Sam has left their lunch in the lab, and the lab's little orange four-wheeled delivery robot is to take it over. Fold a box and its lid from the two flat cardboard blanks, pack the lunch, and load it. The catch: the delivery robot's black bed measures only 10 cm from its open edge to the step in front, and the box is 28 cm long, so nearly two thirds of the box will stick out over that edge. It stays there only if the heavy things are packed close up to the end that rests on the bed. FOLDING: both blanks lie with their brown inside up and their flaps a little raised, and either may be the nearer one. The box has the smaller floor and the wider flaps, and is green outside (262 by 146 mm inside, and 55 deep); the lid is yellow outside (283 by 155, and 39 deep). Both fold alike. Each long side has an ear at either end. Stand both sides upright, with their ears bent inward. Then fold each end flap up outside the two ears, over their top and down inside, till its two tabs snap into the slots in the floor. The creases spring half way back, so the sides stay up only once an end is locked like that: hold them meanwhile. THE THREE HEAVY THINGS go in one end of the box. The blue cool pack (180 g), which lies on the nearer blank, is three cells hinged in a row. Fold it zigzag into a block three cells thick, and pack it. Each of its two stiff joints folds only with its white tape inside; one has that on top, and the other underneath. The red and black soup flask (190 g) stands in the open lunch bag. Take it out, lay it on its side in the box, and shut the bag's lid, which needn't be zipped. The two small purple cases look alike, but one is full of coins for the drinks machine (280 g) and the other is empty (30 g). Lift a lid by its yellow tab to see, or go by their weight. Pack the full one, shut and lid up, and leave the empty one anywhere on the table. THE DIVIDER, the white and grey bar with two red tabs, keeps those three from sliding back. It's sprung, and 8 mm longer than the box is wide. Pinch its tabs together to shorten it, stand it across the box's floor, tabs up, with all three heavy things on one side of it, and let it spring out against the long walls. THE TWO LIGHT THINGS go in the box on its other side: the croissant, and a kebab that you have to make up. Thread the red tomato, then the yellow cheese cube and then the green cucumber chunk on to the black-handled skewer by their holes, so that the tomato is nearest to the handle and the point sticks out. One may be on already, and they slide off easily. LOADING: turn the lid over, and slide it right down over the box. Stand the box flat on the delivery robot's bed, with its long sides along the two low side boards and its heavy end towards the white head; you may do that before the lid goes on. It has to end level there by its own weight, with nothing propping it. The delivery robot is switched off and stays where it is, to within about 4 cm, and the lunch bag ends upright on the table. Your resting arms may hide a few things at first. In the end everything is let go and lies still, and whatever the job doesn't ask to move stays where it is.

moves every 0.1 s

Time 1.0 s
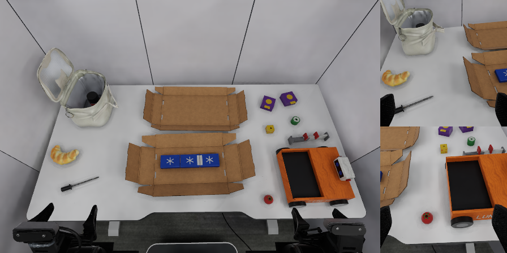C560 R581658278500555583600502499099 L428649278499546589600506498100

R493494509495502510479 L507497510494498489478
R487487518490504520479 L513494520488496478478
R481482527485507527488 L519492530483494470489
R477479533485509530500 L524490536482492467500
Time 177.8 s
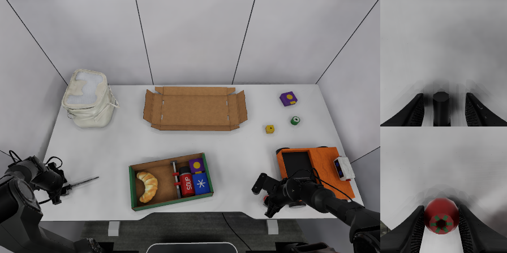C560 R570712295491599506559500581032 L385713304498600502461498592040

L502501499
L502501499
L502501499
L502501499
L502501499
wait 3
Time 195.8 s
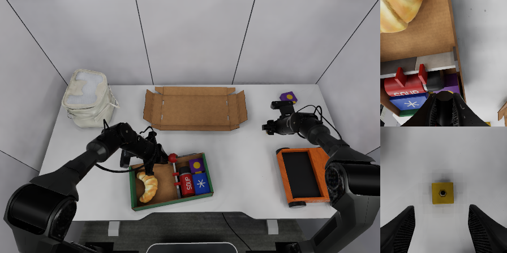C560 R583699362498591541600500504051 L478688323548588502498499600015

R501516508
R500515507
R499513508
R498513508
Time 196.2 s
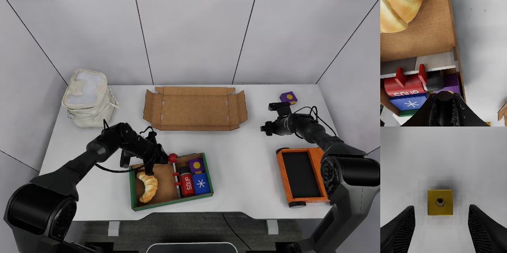C560 R583706364498592540600499507051 L478688323548588502498499600015

R498509506
R498507505
R498506505
R498507505
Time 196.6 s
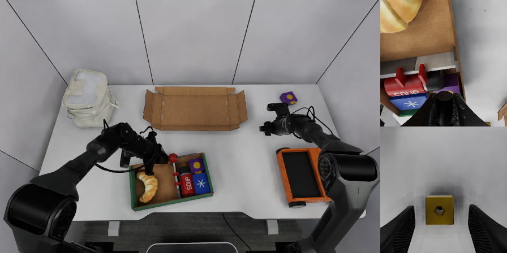C560 R583709366498592540600499507051 L478688323548588502498499600015

R498508504
R498508504
R498507504
R498504503
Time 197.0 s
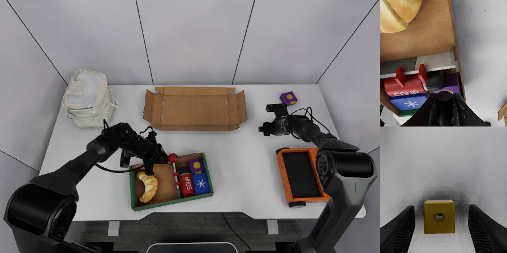C560 R583711367498592540600499507051 L478688323548588502498499600015

R498501502
R498499501
R498499501
R498500501
R498499501
R498499501
R498500500
R498500500
R498500500
R498500500
R498500500
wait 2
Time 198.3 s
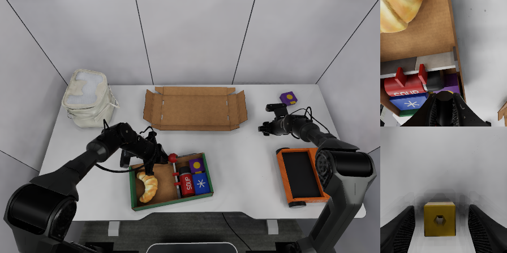C560 R583712367498592540600500506051 L478688323548588502498499600015

hold
R499500500500499500495
R499500500500499500495
R499500500500499500492
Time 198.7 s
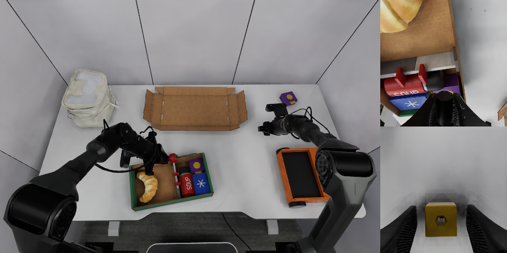C560 R583711367497591540600500507047 L478688323548588502498499600015

R500500500500500500492
R500500500500500500492
R500500500500500500492
R500500500500500500492
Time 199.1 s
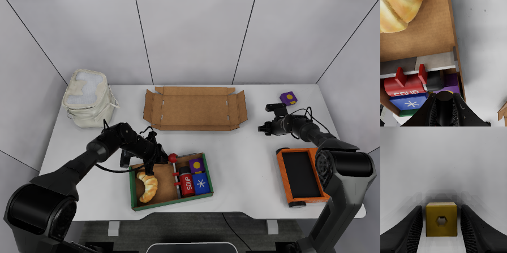C560 R583711367497591540600500507035 L478688323548588502498499600015

R500500500500500500492
R500500500500500500492
R500500500500500500492
R500500500500500500492
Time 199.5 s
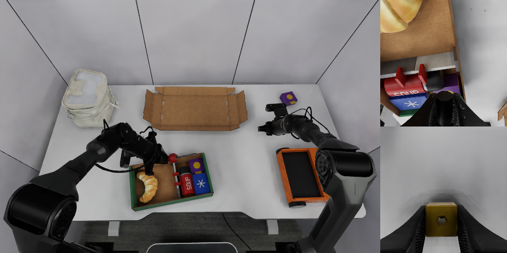C560 R583711367497591540600500507027 L478688323548588502498499600015

R500500500500500500492
R500500500500500500495
R500500500500500500506
hold
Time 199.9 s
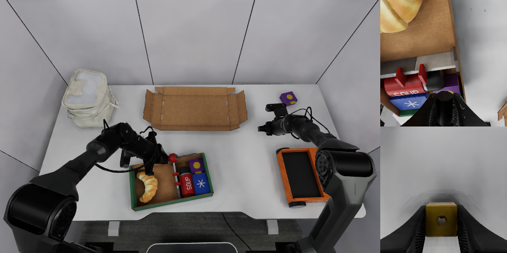C560 R583711367497591540600500507027 L478688323548588502498499600015

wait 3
R500483499 L500500520505497499490
R499466499 L500499541511494499490
R487455494499502504500 L500499557515492500490
R476451489499504508500 L499501566517491500490
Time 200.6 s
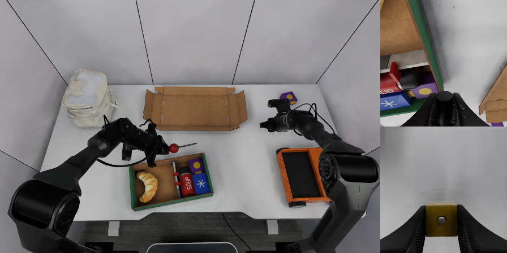C560 R582703367496591541600502506027 L479687335549586514492488599015

R462458483496509516500 L499503546511494501490
R453464480494513524500 L498504525506497501490
R449468478492515529500 L499504509
R447469478492515532500 L499505504
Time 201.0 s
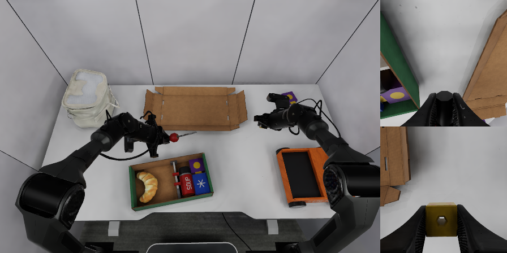C560 R568691363480590538596525492027 L479687342548585522488482598015

R446469477490514533500 L499505504
R446470475488512534500 L499505504
R445471473486510535500 L499505504
R445471473485509535500 L499505504
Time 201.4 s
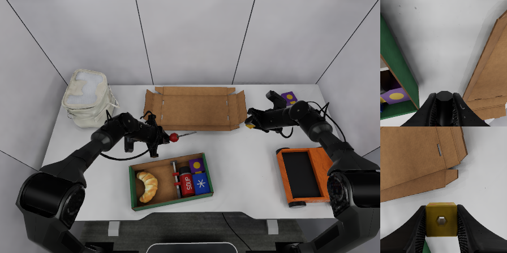C560 R552682357454582534579556473027 L478687343548585522488482598015

R445470473484508536500 L499503503
R445470472483506536500 L499501502
R445469472481504536500
R445468472481503537500
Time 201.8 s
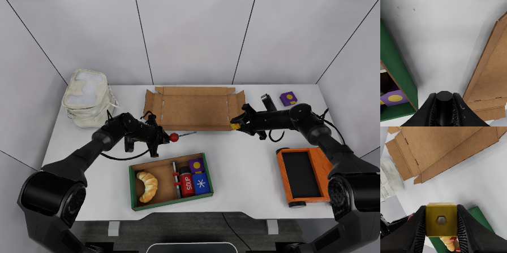C560 R536673351429565528550574456027 L478688343547585522488482598015

R445467472480502536500
R446468473480501535500
R449475476482499530500
R453483479485498525500
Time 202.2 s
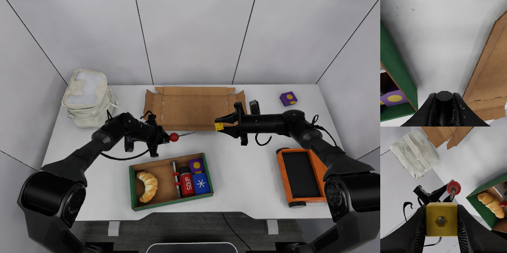C560 R522665346413544522524577442027 L478688343547585522488481598015

R459497485489498516500
R463507489493498509500
R476507492497498504500
R488505494498498502500
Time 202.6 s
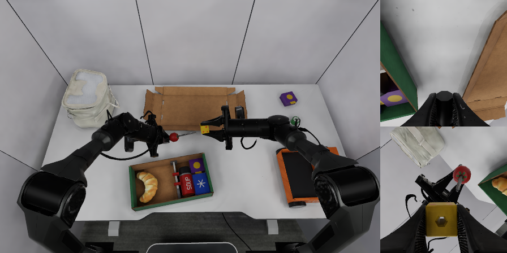C560 R510666342408534518515575435027 L478688343547585522488481597015

R496502495
R498501496
R498500495
R498500495
R498500496
R498500496
R498499496
R499499496
R499499495
R498499495
R498499495
R498499495
R499499496
R499499496
R498499496
R498499495
R498499496
R499499496
R499499496
R499499496
R498499495
R498499495
R498499496
R500502497500502493500
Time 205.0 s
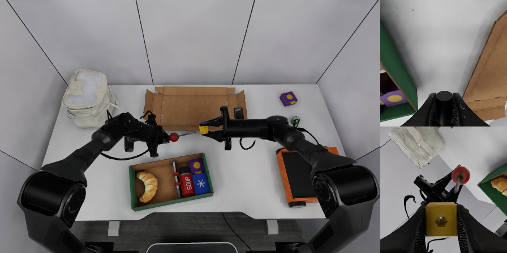C560 R509667342408535517516574435027 L478688343547585522488481597015

R501504498500504485500
R502506500501507479500
R503506501501508476500
R503504504502508476500
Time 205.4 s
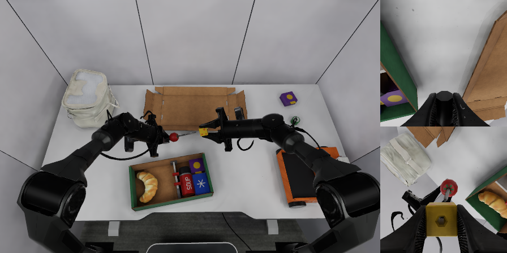C560 R509670342419554523527569433027 L478688343547585522488481597015

R503503505503508477500
R500503504503506483500
R498502504503505488500
R496501503502503493500
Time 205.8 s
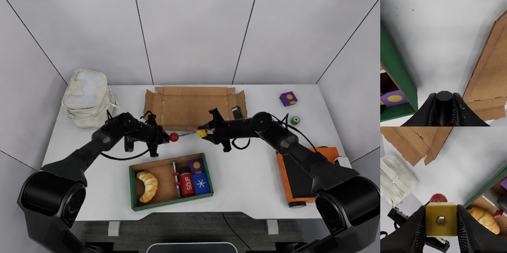C560 R509672342431567527536564432027 L478688343547585522488481597015

R497498504502502496500
R499496504502501498500
R500496503
R500497503
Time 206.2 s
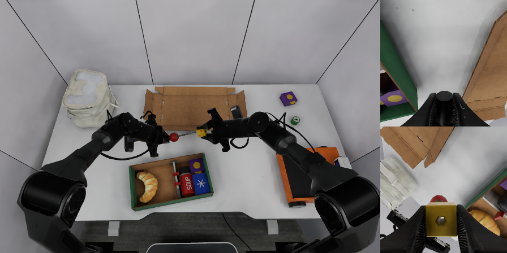C560 R509672342433568528537564432027 L478688343547585522488481597015

R500497503
R500497503
R500497503
R500497503
R500498502
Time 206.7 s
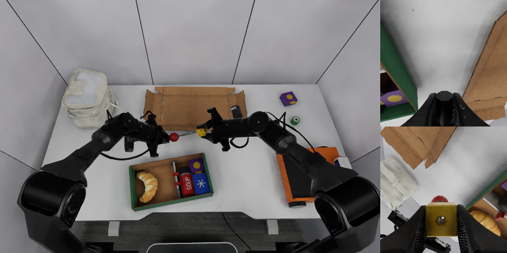C560 R509672343433569528537564432027 L478688343547585522488481597015

hold
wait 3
R498499500
R497500501
R496501501
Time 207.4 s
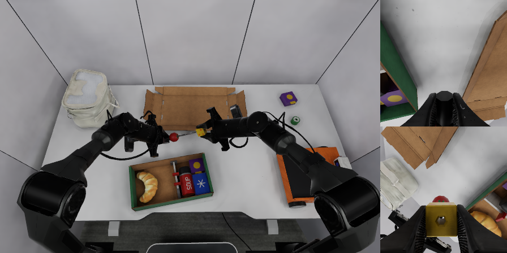C560 R508671343433568529537564433027 L478688343547585522488481597015

R495501501
R497503501
R498503501
R500503501
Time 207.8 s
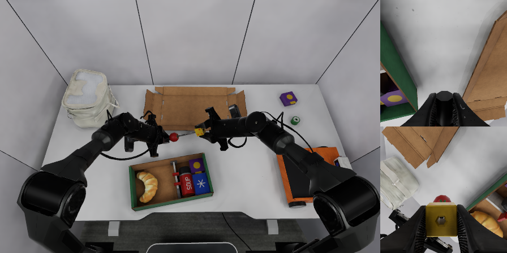C560 R507671343433568529537565433027 L478688343547585522488481597015

R500502501
R500502501
R500502501
R500502500
R500502500
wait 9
R500502501
R499503501
R499502501
hold
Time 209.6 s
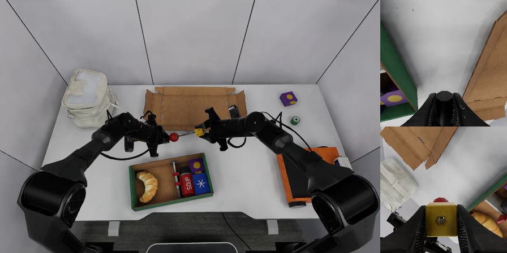C560 R507673343434569529537564432027 L478688343547585522488481597015

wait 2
R497500500
R495501500
R490504500
R487506501
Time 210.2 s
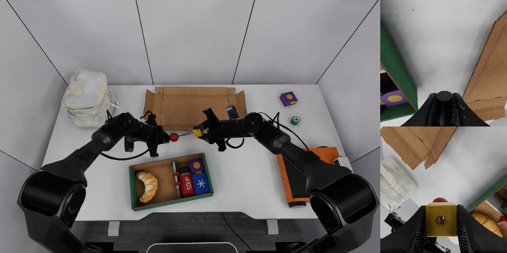C560 R505674343434569529538564433027 L478688343547585522488481597015

R485507501
R484507500
R485507500
R487506500
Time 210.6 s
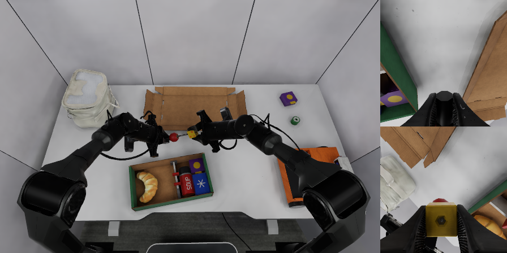C560 R501676343434569529538565434027 L478688343547585522488481597015

R489505500
R492504499
R491504498 L503499499
R490505497 L503499499
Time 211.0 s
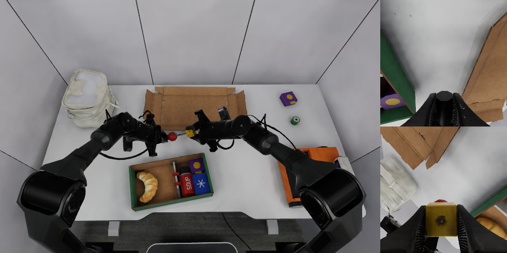C560 R499677345434568531537565434027 L477688344546586523487481597015

R488506496 L504499498
R487507496 L505499497
R488506495 L506499497
R490506494 L507498496
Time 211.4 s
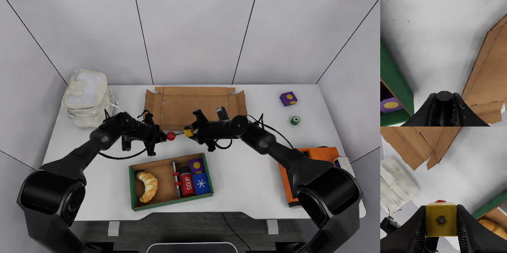C560 R498677345434568531537566434027 L475689345545586524487480597015

R491505493 L509498495
R491504493 L509497495
R492504493 L509497495
R492505493 L509497495
R492505493 L509497495
R492504493 L509497495
R493503493497498502500 L509497495
R495502493497498503500 L509497496
R497502492497497504500 L508498496
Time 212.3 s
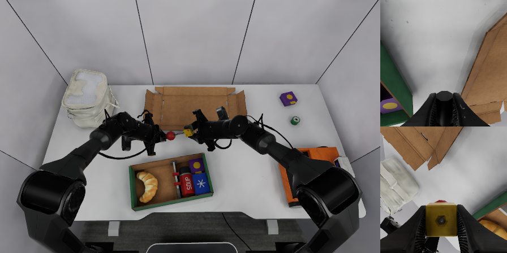C560 R498677346433568532536566434027 L475689345545586524487480597015

R498501492496497505500 L508498496
R499500492496496505500 L508498495
R501499493496496505500 L505498496
R500499494497497504500 L500500498
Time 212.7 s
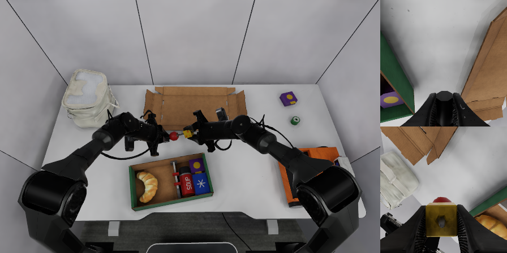C560 R497678344430566529536566434027 L478688344547585524487480597015

R499500495498498503500 L498500498
R496501495498499502500 L497501498
R495502495498499502500 L497501498
R495503496 L497501498
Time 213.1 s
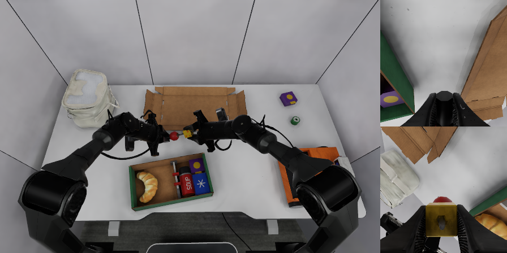C560 R497678345429565528535567434027 L478688344547585524487480597015

R494503496 L497501498
R495503496 L497501498
R497502496 L497501499
R498500497 L496501499
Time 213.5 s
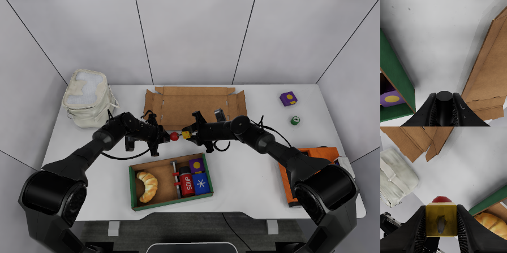C560 R496679344429565527535566433027 L479688344547585523488480597015

R498500497 L496501499
R499500497 L496501499
R499500497 L496501499
R498500497 L496501499
R498500497 L497501500
R499500497 L497501499
R499500497 L498500499
R499500498 L498500499
R499500497 L498501499
R499500498 L498500499
R499500498 L498500499
R499500498 L498500499
R499500498
R499500498
R499500498
R499500498
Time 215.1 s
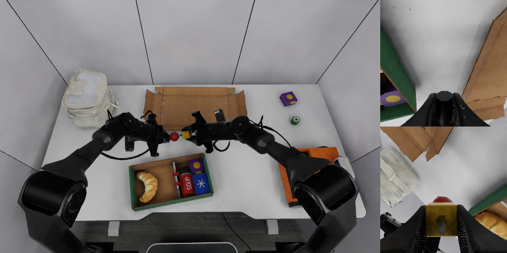C560 R495678344428564527534566433027 L478688344547585523488480597015

hold
hold
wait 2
R500501499499500500526
R501500499499500500526
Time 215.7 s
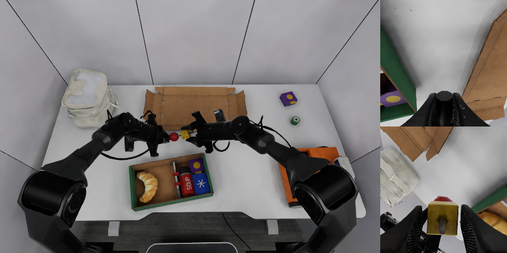C560 R495678344428564527534566433043 L478688344547585523488481597015

R501500499499500500516
hold
hold
hold
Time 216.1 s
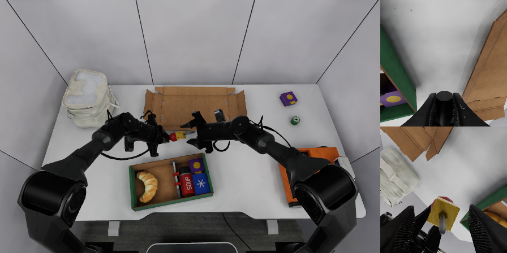C560 R495678344428564527534566433052 L478688344547585523488481597015

hold
R503499498
R505497498
R513491496
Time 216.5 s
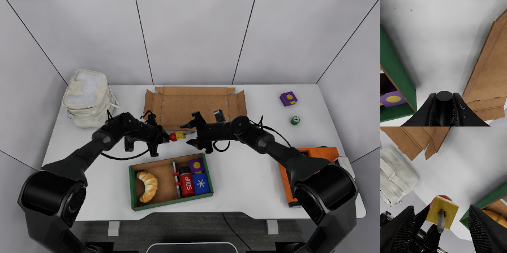C560 R495678343428564526534565432052 L478688344547585523488481597015

R520485494
R529479493
R534476492
R541474492501500499500
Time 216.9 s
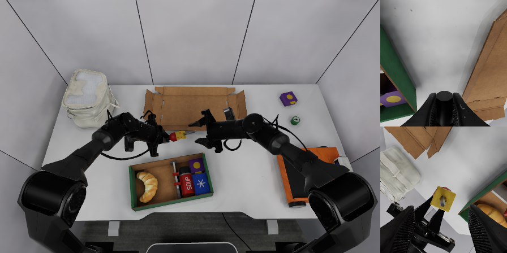C560 R504671341428564526534566433052 L478688344547585523488481597015

R547473493501500498500
R555487500505500492500
R561501508508500486500
R565515515511499481500
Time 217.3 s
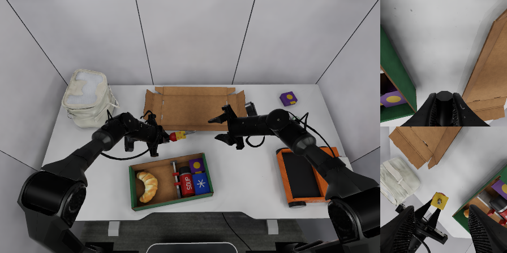C560 R521667343433568530538566436052 L478688344547585523488481597015

R567522518512498478500
R568524519511497476500
R568523520511497475500
R569523522510496475500
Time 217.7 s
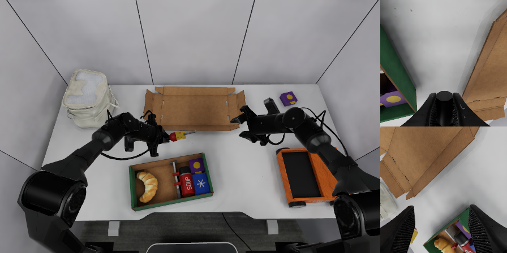C560 R542674348450579536556561444052 L478688344547585523488481597015

R570524524509495475500
R570524527508494475500
R570523528508494475500
R570522528507493475500
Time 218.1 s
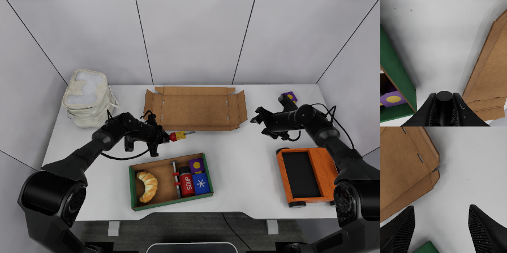C560 R563683355468587538573548452052 L478688344547585523488481597015

R571522528506492474500
R571521528505491474500
R571521527505490474500
R571520527504489475500
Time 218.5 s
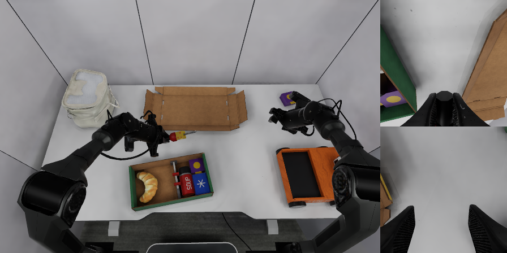C560 R585691363487592538588528461052 L478688344547585523488481597015

R571520527503489475500
R571520527502488475500
R571519527502487475500
R549512520502491482500
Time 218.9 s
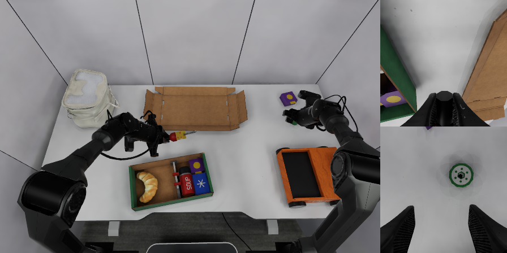C560 R604698369503593537595508471052 L478688344547585523488481597015

R527504513502495490500
R511498508503498495500
R505495508503498497500
R504496507503498498500
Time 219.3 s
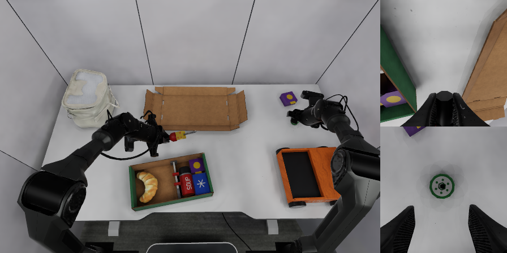C560 R610700371509592537597501474052 L478688344547585523488481597015

R503496507503498498500
R502497506503499498500
R502497506503499499500
R502497506503499499500
R503497506503499499500
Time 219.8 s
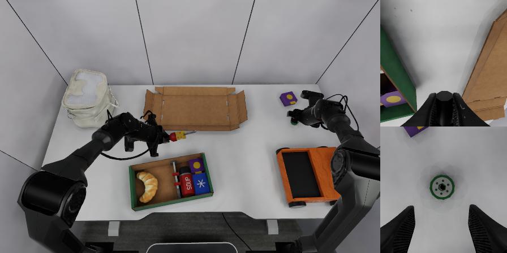C560 R610700371509592537597501475052 L478688344547585523488481597015

R502497506503499499500
R502497506503499499500
R502497506503499499500
R502497506503500499500
R502497506503500499500
R502497506503500499500
R502497506503500499500
R502497506503500499500
R502497506503500499500
R502497506503500499500
R502497506503500499500
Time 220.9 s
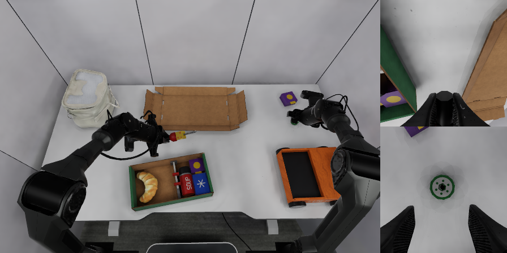C560 R610700371509592538597501476052 L478688344547585523488481597015

R502497506503500499500
R502497505
R501498504
R501499502
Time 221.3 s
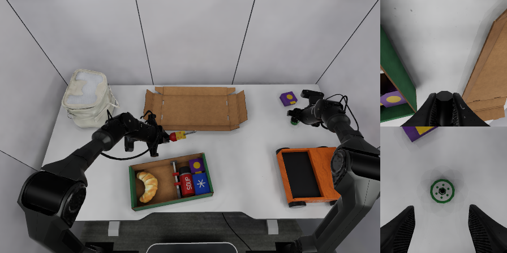C560 R610699372509592539597501476052 L478688344547585523488481597015

R501499502
R501499501
R502508505
R502516509
R502515508
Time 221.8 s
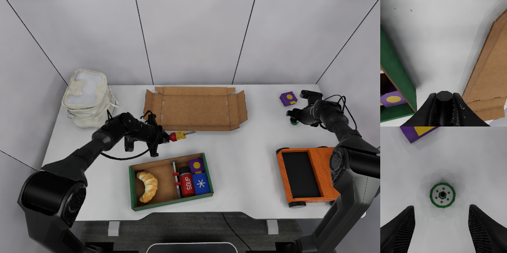C560 R611702374509591539597501476052 L478688344547585523488481597015

R502515508
R502513508
R503512509
R502509506
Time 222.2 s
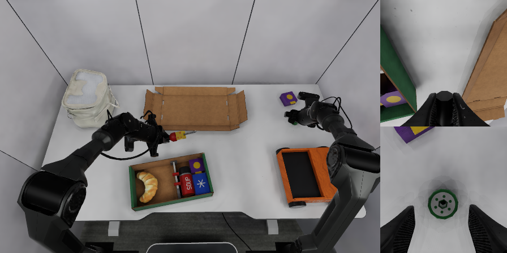C560 R611707376509592539597501476052 L478688344547585523488481597015

R502507505
R502506505
R502506505
R502507505
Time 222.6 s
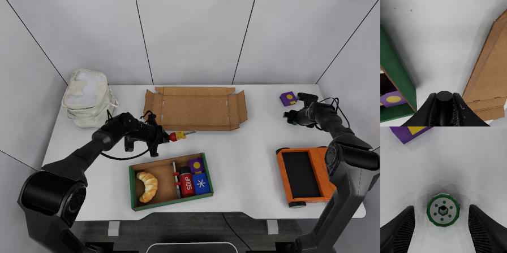C560 R611709377509592539597501476052 L478688344547585523488481597015

R502507505
R502506505
R502503503
R502501502
